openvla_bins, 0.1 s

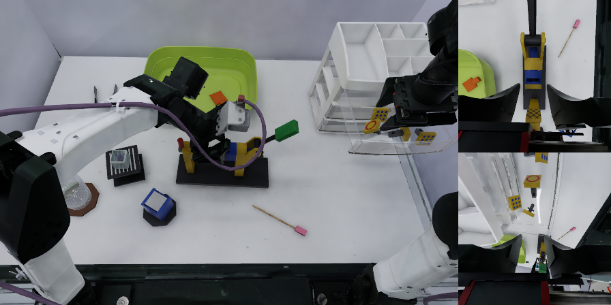R 340 -81 581, 15 34 93, -4 94 -33, 53. L -20 -10 662, 69 38 62, -4 87 -49, 65. Camera 704, 3 -49 -87

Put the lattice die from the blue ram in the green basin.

133 127 133 125 129 132 152 128 128 128 128 128 128 178
